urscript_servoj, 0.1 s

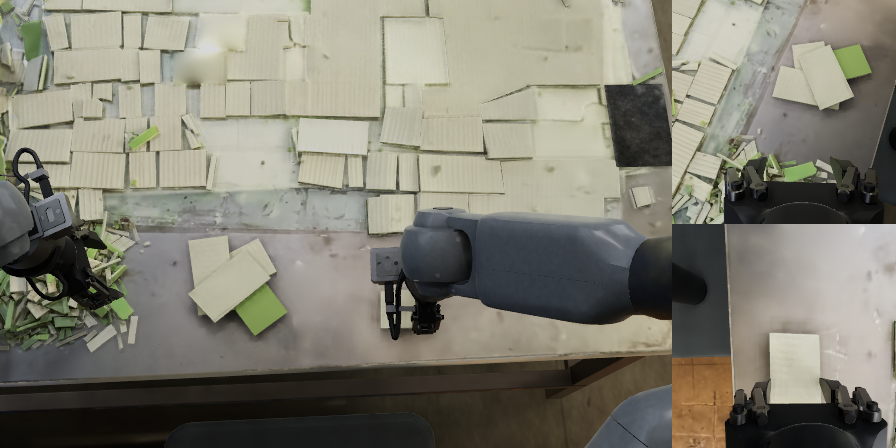R joints 54 50 -118 113 59 -40 -26, 376 -199 28, 0 0 -100, 100 0 0, 57. L joints -72 -42 125 -109 -71 32 29, 420 224 132, 10 -25 -96, -94 -34 -1, 73. Camera 99 -66 1251, 32 -1 -95, -5 -100 0
servoj([0.9511, 0.8717, -2.0594, 1.9680, 1.0329, -0.7016, -0.4462]) # right
rq_move(92) # right
servoj([-1.2486, -0.7313, 2.1761, -1.9069, -1.2353, 0.5671, 0.5066]) # left
rq_move(46) # left

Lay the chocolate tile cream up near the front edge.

servoj([0.9622, 0.9293, -2.1176, 1.9564, 1.0942, -0.6454, -0.3995]) # right
rq_move(128) # right
rq_move(44) # left
